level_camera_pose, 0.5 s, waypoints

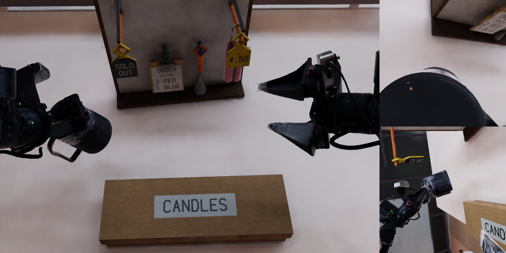R 124 486 378, -88 33 35, 30 94 -14, 88. L -223 572 412, 31 73 60, 90 -44 6, 76. Camera 721, -1 82 58, 100 1 0
R531622344412533535530594486088 L444643353531573560590456506076

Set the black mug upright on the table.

R528621345409530528523594475089 L470635351561540568541410517035
